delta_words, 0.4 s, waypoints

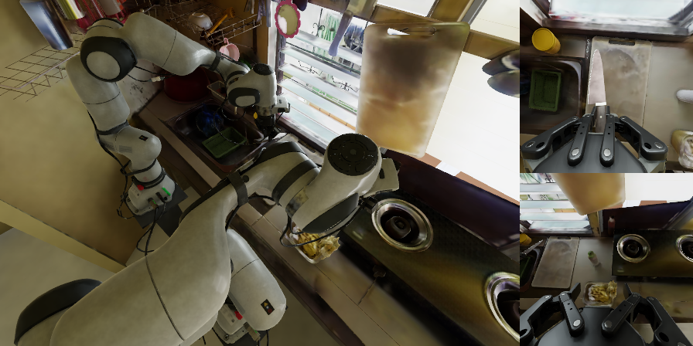R 251 546 329, 34 88 33, 70 0 -72, 89. L 38 733 754, 8 99 10, 75 0 -66, 24. Camera 1089, 0 80 60, 100 0 0

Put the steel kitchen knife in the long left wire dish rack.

L left 133 up 95 away 90 tipaway 1 ccw 4 close 24
